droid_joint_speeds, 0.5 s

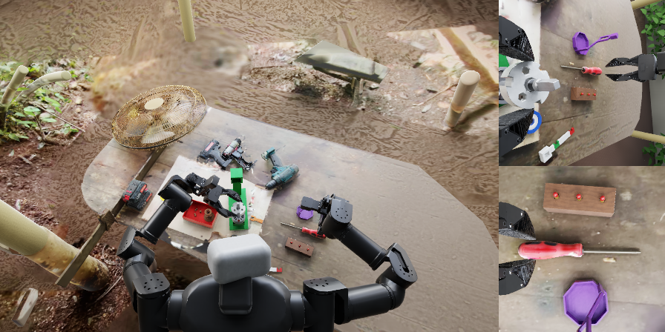R joints -40 -70 48 -122 10 63 82, 387 -364 71, 2 4 -100, 95 -30 0, 26. L joints -48 33 -44 -85 18 17 -81, 451 5 138, -25 -81 -52, -95 31 -1, 63. Camera -123 -17 1357, 55 -2 -83, 0 -100 2

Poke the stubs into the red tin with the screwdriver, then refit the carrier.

[0.00, 0.00, 0.00, 0.00, 0.00, 0.00, 0.00, 0.72, 0.04, -0.03, -0.02, 0.10, -0.03, -0.11, 0.02, 0.76]
